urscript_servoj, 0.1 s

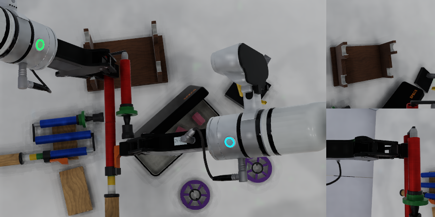R joints 20 103 -111 -100 -100 -58 211, 290 51 203, 14 85 -50, 1 -51 -86, 0. L joints -62 -87 110 56 89 81 160, 408 63 207, 0 -50 -86, -14 -86 50, 15. Camera 152 22 924, 25 -4 -97, -16 -99 0
servoj([0.3555, 1.7930, -1.9360, -1.7515, -1.7397, -1.0078, 3.6869]) # right
rq_move(255) # right
servoj([-1.0787, -1.5156, 1.9282, 0.9732, 1.5515, 1.4106, 2.7861]) # left
rq_move(195) # left

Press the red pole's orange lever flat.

servoj([0.3460, 1.7900, -1.9318, -1.7547, -1.7293, -1.0076, 3.6672]) # right
servoj([-1.0787, -1.5156, 1.9282, 0.9732, 1.5511, 1.4094, 2.7850]) # left
rq_move(255) # left
